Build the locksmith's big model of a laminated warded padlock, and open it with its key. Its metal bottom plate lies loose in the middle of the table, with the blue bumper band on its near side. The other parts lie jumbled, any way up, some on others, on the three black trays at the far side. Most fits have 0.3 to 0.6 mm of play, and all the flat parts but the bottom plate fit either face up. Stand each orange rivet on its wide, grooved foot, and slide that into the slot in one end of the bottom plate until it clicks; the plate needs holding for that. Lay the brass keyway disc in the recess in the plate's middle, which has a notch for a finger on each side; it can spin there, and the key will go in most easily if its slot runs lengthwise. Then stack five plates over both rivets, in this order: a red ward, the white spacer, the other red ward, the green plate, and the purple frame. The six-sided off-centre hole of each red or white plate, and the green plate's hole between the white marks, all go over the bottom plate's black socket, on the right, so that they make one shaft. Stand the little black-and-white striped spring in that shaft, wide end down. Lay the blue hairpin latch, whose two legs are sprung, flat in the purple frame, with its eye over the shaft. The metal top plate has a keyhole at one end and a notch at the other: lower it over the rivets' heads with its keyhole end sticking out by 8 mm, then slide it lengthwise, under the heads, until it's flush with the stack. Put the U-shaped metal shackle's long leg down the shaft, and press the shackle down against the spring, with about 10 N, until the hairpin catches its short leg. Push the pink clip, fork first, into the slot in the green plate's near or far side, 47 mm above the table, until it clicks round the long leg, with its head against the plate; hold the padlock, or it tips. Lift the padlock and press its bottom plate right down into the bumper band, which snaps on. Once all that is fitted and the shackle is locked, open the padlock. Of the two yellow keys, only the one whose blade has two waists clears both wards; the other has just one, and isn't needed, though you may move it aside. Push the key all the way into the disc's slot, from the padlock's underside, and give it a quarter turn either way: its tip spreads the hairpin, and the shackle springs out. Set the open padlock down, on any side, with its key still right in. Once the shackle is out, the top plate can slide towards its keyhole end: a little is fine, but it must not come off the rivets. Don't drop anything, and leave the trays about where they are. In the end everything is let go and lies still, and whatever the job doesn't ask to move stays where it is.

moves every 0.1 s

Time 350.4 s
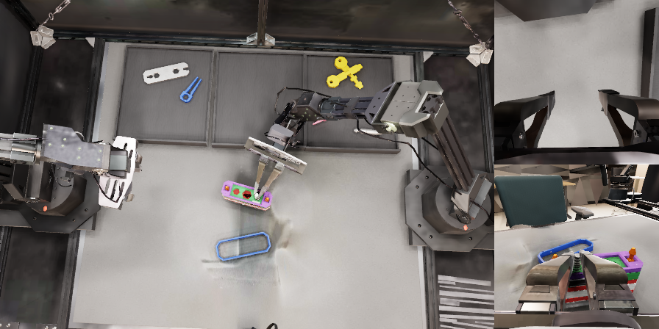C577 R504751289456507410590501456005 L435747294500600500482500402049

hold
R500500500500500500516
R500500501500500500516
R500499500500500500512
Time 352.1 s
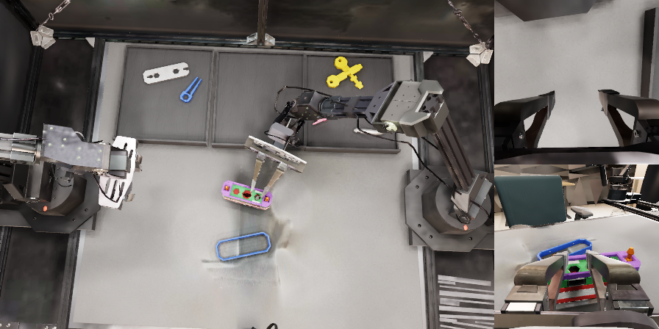C577 R504751289456507411590501456020 L435747294500600500479500402049

R502490504 L507504518501516500500
R504480507 L509505525500519500500
R505472510502500499500 L510505527500519500500
R513477509506501492500 L511504526500519500500
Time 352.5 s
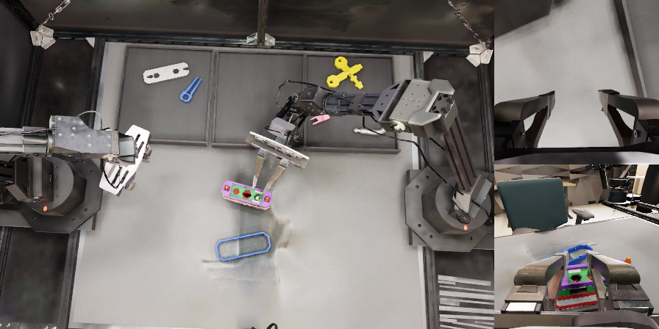C577 R506745291457509410590499456020 L437750302499600500455499410049

R521485505509502486500 L512504526501520499500
R526494502512503483500 L512503527501520499500
R527499502513504482500 L512503527501520499500
R528502502513504481500 L512503528500520499500
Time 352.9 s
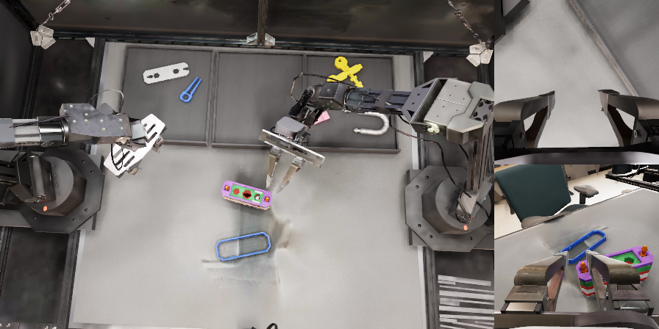C577 R514742290458529414587484452020 L440752310498600500433499426049

R529503503513505481500 L511503528500520499500
R529502503513506481500 L511503528501521499500
R529502504513507482500 L512502528501520499500
R529503503513507483500 L513502529501520499500
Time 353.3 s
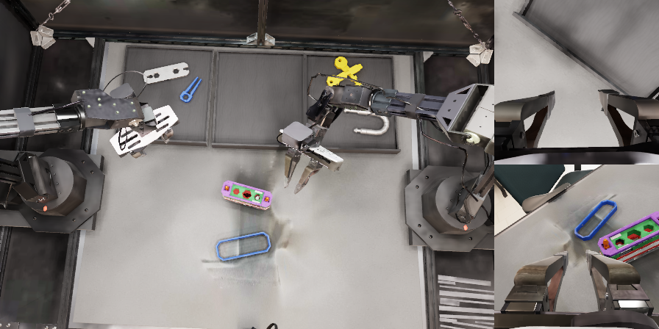C577 R524742290462550423576470443020 L443754318497600500415497447049

R529504502513507483500 L512501529501520498500
R529504501513508483500 L512502529501520498500
R528504500514508484500 L512502529501520498500
R528504500514508484500 L513501529501521498500
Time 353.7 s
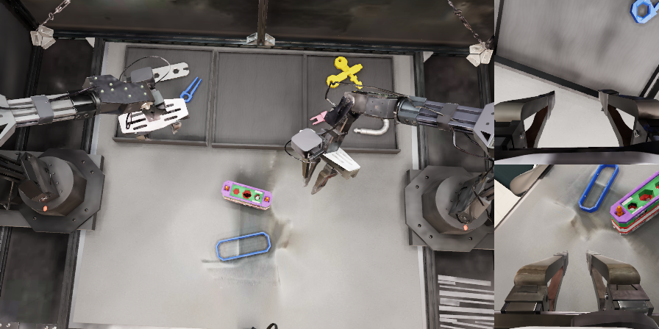C577 R534742290467569435561464430020 L446756327497600500404497473049

R529504501514509484500 L512501529501521498500
R528504501514509485500 L513500530502521498500
R528504502514509486500 L512500530502520498500
R528505501515510486500 L512500530502520498500
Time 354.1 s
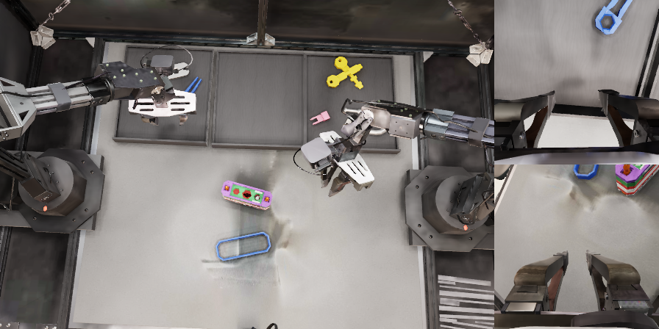C577 R545742289475583451543464417020 L450759336496600500400496501049

R528505502515510486500 L512500530502520498500
R528504502515510487500 L512500530502521498500
R527505503515511488500 L513499531502521498500
R527505503516511489500 L512499531502521498500
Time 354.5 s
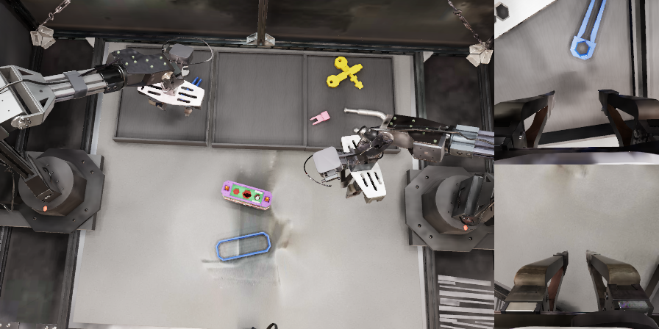C577 R555743289484594469523473407020 L453761345497600500404497528049

R526504503516511489500 L512498531502520498500
R516504502511506493500 L509496521502513498500
R515504503510505494500 L508495521502511498500
R516504503510507494500 L508495520502512497500
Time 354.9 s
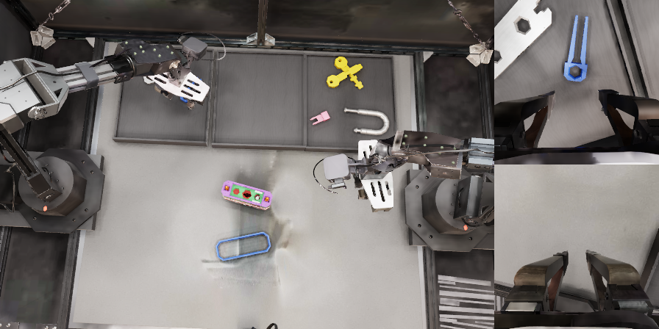C577 R562743288490598483509484402020 L455763351496600500412497547049

R516504502511507494500 L509495521502512497500
R510504502507503495500 L506494516502507498500
R507506503506502496500 L505493510502503498500
R506508503506503497500 L504492506502501498500
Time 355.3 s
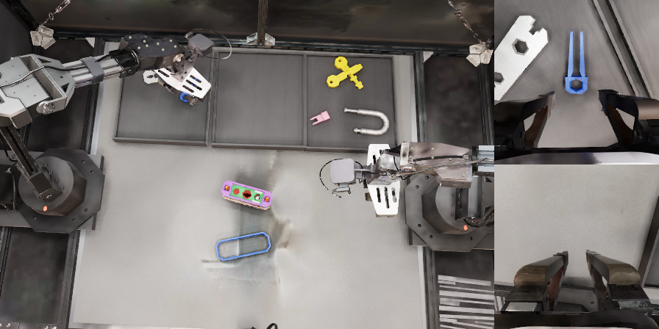C577 R566743288494599491502492400020 L456763354496600500416497554049

R506508502506503497500 L504491506502500497500
R505508502506502497500 L505491506502500497500
R505507503506502497500 L504492506503500497500
R506507502505503497500 L503492506503500498500
